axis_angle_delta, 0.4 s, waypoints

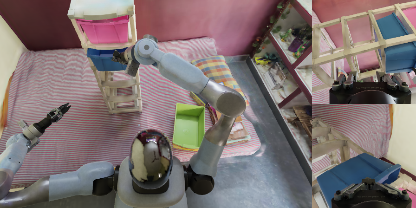R 535 197 676, 50 61 -62, -8 74 67, 0. L 397 475 454, 76 -65 0, -17 -20 97, 43. Camera -111 -1 1313, 52 -3 -86, -1 -100 2

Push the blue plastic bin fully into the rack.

right position: 2.8 0.3 0.2; rotation: 0.14 -0.89 -0.43 0.2
left rotation: -0.12 0.94 0.33 0.1; gripper: 4.3
